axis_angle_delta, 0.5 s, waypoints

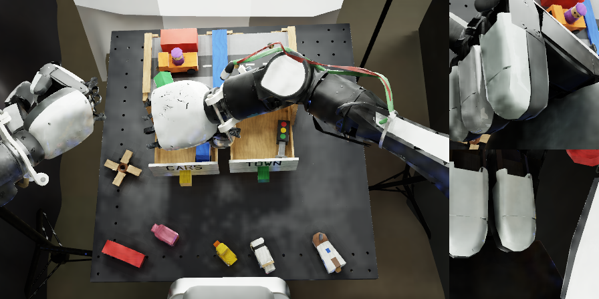R 422 64 106, -34 -1 -94, 1 -100 0, 28, tips 39 99 68, 41 46 73, 22 74 4, 36 74 -10, 49 73 -28. L 488 289 185, 73 37 -58, 42 -91 -6, 32, tips 25 -100 84, 23 -41 86, 23 -73 23, 39 -70 12, 57 -68 2. Camera 129 -10 839, 35 4 -94, 0 -100 -5

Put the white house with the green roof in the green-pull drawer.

right position: -0.4 -11.5 6.1; rotation: 0.32 -0.23 -0.92 14.3; gripper: 3.5; thumb: 0.0 0.0 0.0; index: 0.0 0.1 0.0
left position: 1.0 -11.8 0.3; rotation: -0.42 0.81 0.41 17.0; gripper: 4.1; thumb: 0.0 0.0 0.0; index: 0.0 0.0 0.0
